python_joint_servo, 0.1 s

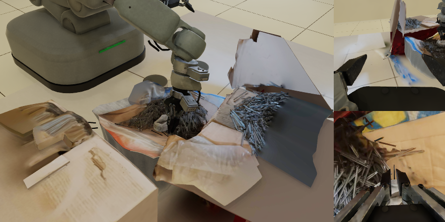R joints 16 76 -91 46 160 -31 62, 611 -236 199, 6 -34 -94, -26 -91 32, 11. L joints 127 -78 -36 -133 -8 -6 5, 301 211 381, 95 -15 -27, -17 -99 -3, 101. Camera 1093 -807 906, -51 58 -64, 75 67 1
right.servo_j([0.282, 1.333, -1.589, 0.810, 2.790, -0.545, 1.077])
right.gripper.move(0.011)
left.servo_j([2.223, -1.357, -0.637, -2.325, -0.147, -0.113, 0.079])
left.gripper.move(0.101)

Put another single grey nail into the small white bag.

right.servo_j([0.264, 1.333, -1.590, 0.791, 2.777, -0.547, 1.057])
right.gripper.move(0.012)
